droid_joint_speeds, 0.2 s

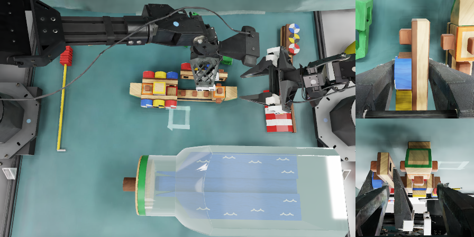R joints -26 -15 69 -61 -18 -139, 82 -174 82, 5 73 -68, -100 4 -3, 50. L joints 16 40 -19 -5 54 20, 136 -86 43, -1 -26 -97, -100 4 0, 29. Camera -126 4 667, 21 -1 -98, 1 -100 1

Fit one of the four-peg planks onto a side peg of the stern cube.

[-0.01, -0.02, -0.02, -0.26, 0.01, 0.27, 0.24, 0.00, -0.01, 0.03, 0.00, -0.02, 0.00, 1.00]
